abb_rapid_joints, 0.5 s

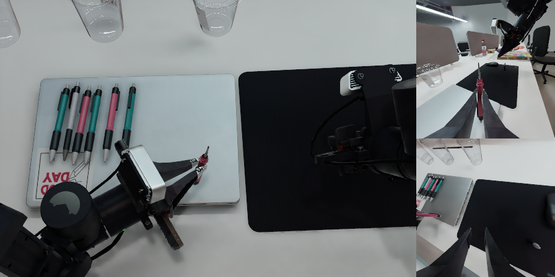R joints 16 76 56 -29 -11 7, 341 -167 134, 53 37 -77, 30 -92 -24, 24. L joints -28 109 24 86 33 6, 316 34 107, 49 -87 0, -87 -49 -7, 9. Camera -3 4 849, 44 1 -90, -1 -100 -2
T_ROB_R: MoveAbsJ [15.7,76.0,56.2,-29.1,-11.1,6.7], vmax, fine, tool0;
T_ROB_R: g_MoveTo 24.1;
T_ROB_L: MoveAbsJ [-27.8,109.3,24.3,85.8,33.2,6.5], vmax, fine, tool0;
T_ROB_L: g_MoveTo 9.2;

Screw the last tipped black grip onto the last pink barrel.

T_ROB_R: MoveAbsJ [2.2,103.1,85.2,-69.8,0.4,3.1], vmax, fine, tool0;
T_ROB_R: g_MoveTo 24.9;
T_ROB_L: MoveAbsJ [-27.7,107.7,23.1,83.5,34.1,14.4], vmax, fine, tool0;
T_ROB_L: g_MoveTo 0.0;
